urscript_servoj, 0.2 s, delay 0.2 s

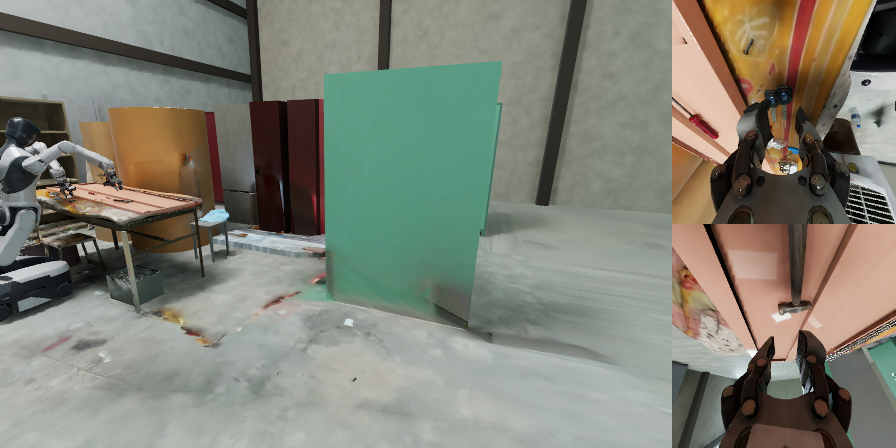R joints 50 -67 -116 -72 -42 -35 -18, 446 -599 136, 10 -30 -95, 99 3 10, 31. L joints 146 103 -147 -102 -12 8 -53, 285 -63 60, 22 5 -97, -96 16 -21, 30. Camera -1482 -3700 657, 88 39 -28, 40 -92 0
servoj([0.8722, -1.1632, -2.0183, -1.2645, -0.7319, -0.6181, -0.3168]) # right
rq_move(190) # right
servoj([2.5448, 1.7988, -2.5585, -1.7783, -0.2040, 0.1328, -0.9314]) # left
rq_move(191) # left

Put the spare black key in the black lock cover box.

rq_move(188) # right
servoj([2.5849, 1.7789, -2.5836, -1.7814, -0.1607, 0.1448, -0.9712]) # left
rq_move(190) # left
